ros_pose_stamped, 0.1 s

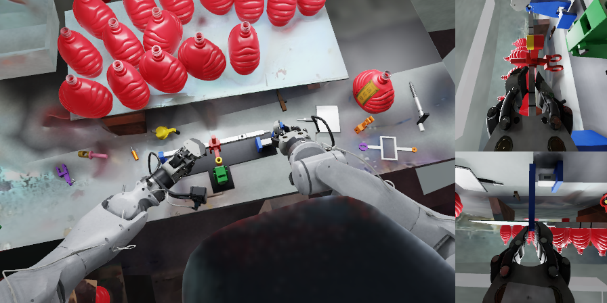R 479 -198 143, 71 0 -70, -1 100 -1, 12. L 488 24 129, 49 -87 -5, -10 0 -99, 13. Camera 163 35 1042, 31 -8 -95, -26 -97 0
right_pose: {position: {x: 0.4789, y: -0.1983, z: 0.1432}, orientation: {x: -0.008, y: 0.923, z: -0.002, w: 0.385}}
right_gripper: {position: 0.0117}
left_pose: {position: {x: 0.4876, y: 0.0238, z: 0.1291}, orientation: {x: -0.215, y: 0.693, z: -0.672, w: 0.146}}
left_gripper: {position: 0.0128}

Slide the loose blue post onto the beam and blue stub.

right_pose: {position: {x: 0.4781, y: -0.1935, z: 0.1393}, orientation: {x: -0.008, y: 0.924, z: -0.001, w: 0.383}}
right_gripper: {position: 0.0000}
left_pose: {position: {x: 0.4875, y: 0.0238, z: 0.1290}, orientation: {x: -0.215, y: 0.693, z: -0.672, w: 0.146}}
left_gripper: {position: 0.0000}
